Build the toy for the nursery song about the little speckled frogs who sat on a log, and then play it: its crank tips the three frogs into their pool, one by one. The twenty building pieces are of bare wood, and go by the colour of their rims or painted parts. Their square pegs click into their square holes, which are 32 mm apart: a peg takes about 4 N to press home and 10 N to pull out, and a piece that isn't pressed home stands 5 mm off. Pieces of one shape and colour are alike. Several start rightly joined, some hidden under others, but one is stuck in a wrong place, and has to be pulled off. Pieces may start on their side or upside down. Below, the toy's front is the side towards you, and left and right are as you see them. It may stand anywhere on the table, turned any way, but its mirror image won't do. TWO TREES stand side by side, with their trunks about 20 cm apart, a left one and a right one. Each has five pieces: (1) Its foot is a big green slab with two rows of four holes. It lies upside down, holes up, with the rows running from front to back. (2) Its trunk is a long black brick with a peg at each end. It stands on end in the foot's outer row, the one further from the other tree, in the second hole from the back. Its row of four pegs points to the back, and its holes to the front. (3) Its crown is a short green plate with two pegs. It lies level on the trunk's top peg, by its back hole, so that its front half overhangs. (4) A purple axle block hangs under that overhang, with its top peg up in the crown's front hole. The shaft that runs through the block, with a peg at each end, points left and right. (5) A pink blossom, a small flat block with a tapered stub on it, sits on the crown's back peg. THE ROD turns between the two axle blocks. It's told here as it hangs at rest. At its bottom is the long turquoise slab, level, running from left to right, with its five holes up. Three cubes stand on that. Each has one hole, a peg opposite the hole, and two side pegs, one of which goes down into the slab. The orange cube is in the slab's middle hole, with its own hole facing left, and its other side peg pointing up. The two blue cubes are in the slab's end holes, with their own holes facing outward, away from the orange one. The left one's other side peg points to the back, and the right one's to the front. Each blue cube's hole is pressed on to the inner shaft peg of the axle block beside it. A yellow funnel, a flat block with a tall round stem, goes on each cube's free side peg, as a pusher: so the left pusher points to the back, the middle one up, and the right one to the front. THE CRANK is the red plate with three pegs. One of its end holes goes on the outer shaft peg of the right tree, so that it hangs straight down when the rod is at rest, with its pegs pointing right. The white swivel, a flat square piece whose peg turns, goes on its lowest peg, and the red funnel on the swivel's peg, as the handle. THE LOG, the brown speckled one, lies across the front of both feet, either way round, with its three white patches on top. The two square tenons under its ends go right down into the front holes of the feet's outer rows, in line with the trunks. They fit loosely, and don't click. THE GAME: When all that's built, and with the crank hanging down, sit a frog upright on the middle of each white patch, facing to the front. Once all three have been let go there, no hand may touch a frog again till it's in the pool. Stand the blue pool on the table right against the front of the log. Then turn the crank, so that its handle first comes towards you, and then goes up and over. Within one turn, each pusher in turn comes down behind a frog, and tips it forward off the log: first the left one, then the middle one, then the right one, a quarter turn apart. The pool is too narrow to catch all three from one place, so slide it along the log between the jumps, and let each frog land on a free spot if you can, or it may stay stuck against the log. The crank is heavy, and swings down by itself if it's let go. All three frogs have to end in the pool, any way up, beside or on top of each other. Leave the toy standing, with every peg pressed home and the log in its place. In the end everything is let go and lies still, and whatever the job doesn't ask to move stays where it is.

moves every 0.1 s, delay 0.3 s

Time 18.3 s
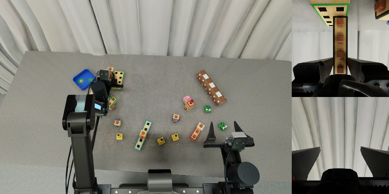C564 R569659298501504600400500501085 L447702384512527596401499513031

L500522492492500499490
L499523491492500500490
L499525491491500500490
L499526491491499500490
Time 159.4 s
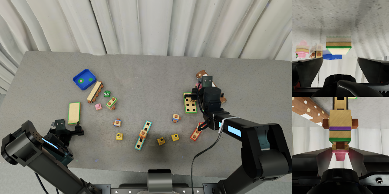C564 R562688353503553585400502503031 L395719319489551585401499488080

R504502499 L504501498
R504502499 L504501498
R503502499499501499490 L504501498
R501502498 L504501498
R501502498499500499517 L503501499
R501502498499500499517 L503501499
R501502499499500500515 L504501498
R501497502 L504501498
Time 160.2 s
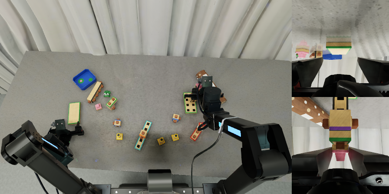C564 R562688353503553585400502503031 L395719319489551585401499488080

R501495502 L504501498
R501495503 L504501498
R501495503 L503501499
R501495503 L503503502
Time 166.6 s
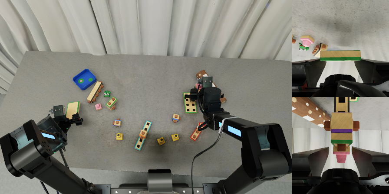C564 R562689353504554584400503503047 L399709327497565576402511486063

R499498496 L520489491491500491490
R499495492 L528487492489500490490
R499496491 L526485495491500491490
R498495485 L527488495490499490490
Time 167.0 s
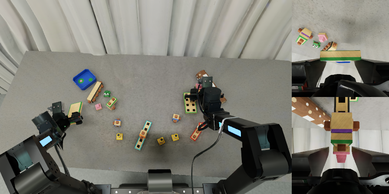C564 R562689353504554584400503503047 L406700323505574567403521484063

R498492478 L531491494488499489490
R498493481 L526491497491500491490
R494496479501496498536 L527493497490499491490
R489498473503491496536 L532493497488499489490
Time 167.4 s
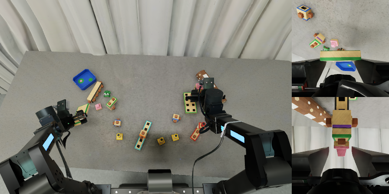C564 R562685349503553585400502502047 L417696320515582556407530481063

R490496480504491496523 L526493498491499491490
R484498486506488496506 L527494498490499490490
R479503485507485495500 L533494499488499488490
R482503488505488496500 L527494500491500490490
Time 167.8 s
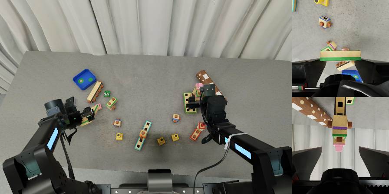C564 R561683340500551586400505497080 L428694319525586544411538476063

R482502491506487496500 L528495498490499489490
R479504490508485495500 L533496499488498488490
R482505491505488496500 L528496500492499490490
R483503492506488496500 L528495499491499490490
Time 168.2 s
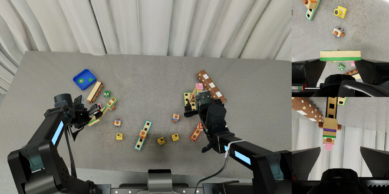C564 R555684335489546588402510483083 L438693318535588531416544470063

R481506491507485495500 L532495500488499489490
R483506492506487496500 L528496500491500490490
R483504493507487496500 L529496499490499489490
R481505491508486496500 L532496501488499488490
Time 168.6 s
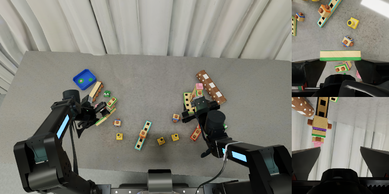C564 R549686332477540589406516469083 L449693318545587520421549462063

R484506492505488496500 L528496501491499490490
R483504493506487496500 L529496500490499489490
R480507491507485495500 L533496502488499488490
R483506491505487496500 L530496501490499489490
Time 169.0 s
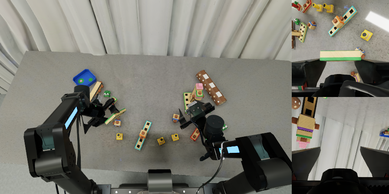C564 R544689329465534587414524455083 L460693318555583508428553455063

R483505492506487496500 L531495501490499489490
R480507491507486496500 L534495504488499489490
R482507492505488496500 L531496503490499490490
R481505493506488496500 L532496503489499489490
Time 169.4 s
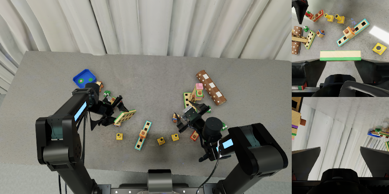C564 R538691327453530583423531445083 L471693318565576498434554448063

R480508493506486496500 L534496506488498488490
R481509492505487496500 L533497505489499489490
R480508494505488496500 L534496506489499489490
R479509495505488496500 L533497510489499489490
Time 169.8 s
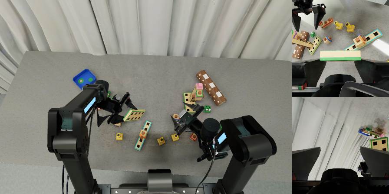C564 R532693325442526577434539437083 L482693320573568489441554440063

R480509495504488497500 L532498510490499490490
R486506495502492498500 L522497506492499493490
R488505498501494498500 L517496507494499494490
R489506500501495498500 L516497508494499494490
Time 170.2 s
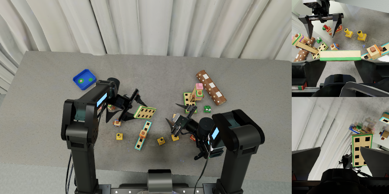C564 R524696325431524569447548430083 L496695324581556480448552432063

R490508500500496499500 L515498508495499494490
R492508499499496499500 L514497505495499495490
R493506499499497499500 L511496505496499495490
R493506498498497499500 L509497505497499496490
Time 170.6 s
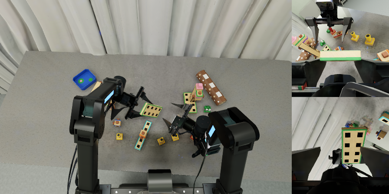C564 R521696326428522566451551429083 L501695326583551478450551429063

R495507496497498499500 L505497503498500497490
R496507497498498499500 L505497504498500497490
R495507498 L506496504498500496490
R495506499 L507497504497500496490
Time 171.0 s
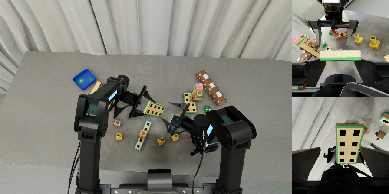C564 R519697327426522564453552429083 L504695328585548477452549427063

R496506498 L506496503497499496490
R497506497497500500500 L504496501498499497490
R498506496497500500500 L502496501
R500505497 L502496501
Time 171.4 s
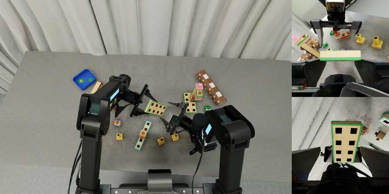C564 R518697327426522563454553429083 L506696329586546476453549427063

R500505497 L501496501
R500505497 L501496501
R500505497 L501496501
R500505497 L501496501
R500505497 L501496501
R500503498 L501497500
L501498500
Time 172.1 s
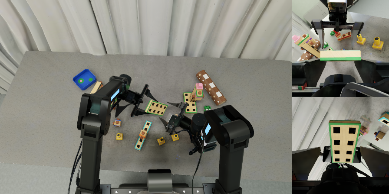C564 R517698327426522563455552428083 L507696329586545476454549426063

hold
hold
R497503502
R494504504
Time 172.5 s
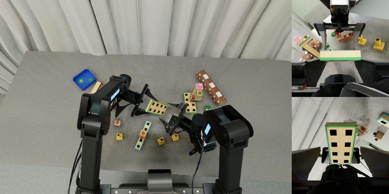C564 R517699327426523563454552427083 L507695330587544476454549426063

R492504506499499500500
R493504506
R494504505
R495504503
R495503504
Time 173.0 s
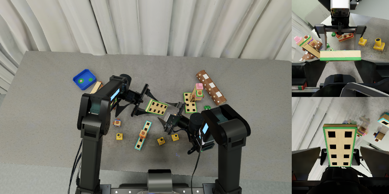C564 R515699328425523562455551427083 L507695330587543476455549426063

R495503504
R495503504
R497502502
hold
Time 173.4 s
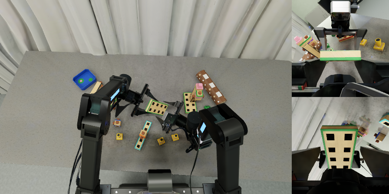C564 R513700330425523562455551427083 L507695330587543476455549426063

R500501500499500499460
R500501500499500499460
R500500501500500500460
R499500499500499500460
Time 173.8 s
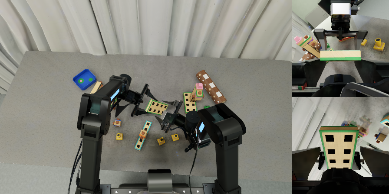C564 R512701331425524562455551427077 L507695330587543476455549426063

R499500499500499500460
R499500499500499500460
hold
hold
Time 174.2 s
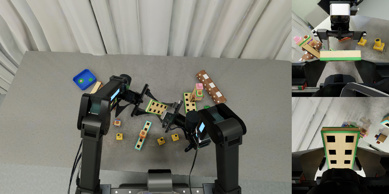C564 R512701331426524563455551427063 L507695329587543476455549425063

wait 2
L500500500500500500519
L500500500500500500519
L500500500500500500516
L499502499
L498502499
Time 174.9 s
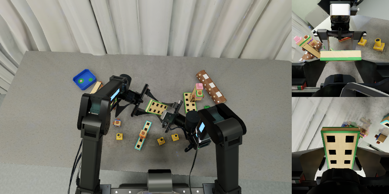C564 R512701331425524562455551426063 L507695330587543476455549426072

L499502499
L499502499
L494500500
L490497501
L483494503
L479494504
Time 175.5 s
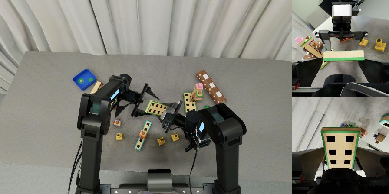C564 R512701330425524562456550426063 L507694330587542476455550426081

L484497501
L487499499
L488499500
L488498500
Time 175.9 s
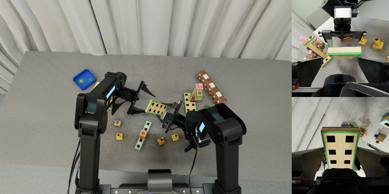C564 R512701331425524562455551426063 L502691332588542477456550426081

L489499500
L492500499
L493500499
L492500499
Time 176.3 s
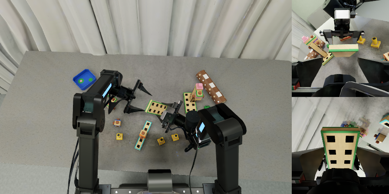C564 R512701331425524562455551426063 L498689333588542476456550426081

L491500499
L492501499
L495501498
L497502497
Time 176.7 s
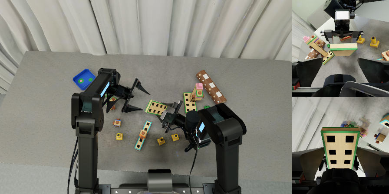C564 R512701331425524562455551426063 L496688333588542476456550426081

L498503497
L498503498
L498503498
L498503498
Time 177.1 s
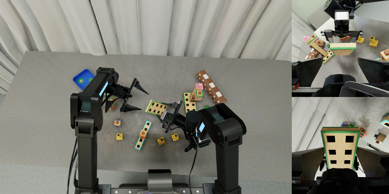C564 R512701331425524562455551426063 L495688334588542476456550426081

L499503498
L498503498
L499502498
L499502498
L499502498
L499502498
L499502499
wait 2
L499501499
L499501499
L494499500501501502473
L488497502502501502473
L476499505506504505483
